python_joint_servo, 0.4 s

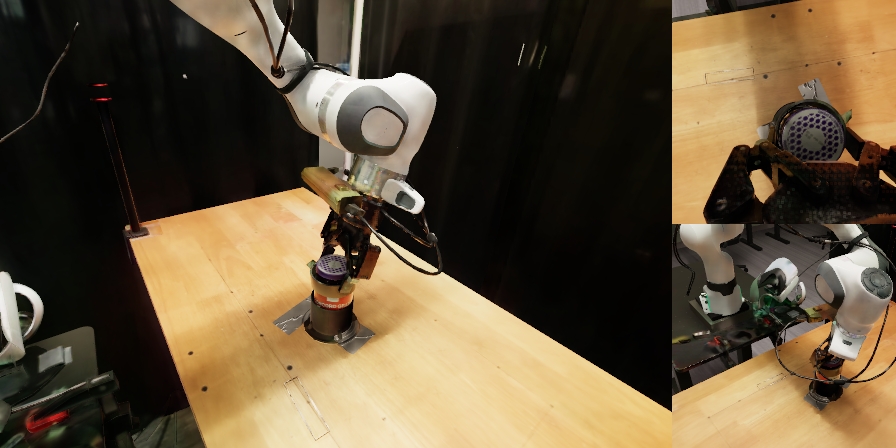R joints 18 35 -14 -96 13 110 6, 577 87 109, -36 5 -93, 13 99 0, 84. Camera 307 -314 472, 50 73 -47, 84 -54 5
arm.servo_j([0.316, 0.613, -0.241, -1.667, 0.230, 1.919, 0.102])
arm.gripper.move(0.084)

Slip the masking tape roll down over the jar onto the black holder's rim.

arm.servo_j([0.312, 0.634, -0.236, -1.685, 0.241, 1.974, 0.090])
arm.gripper.move(0.043)
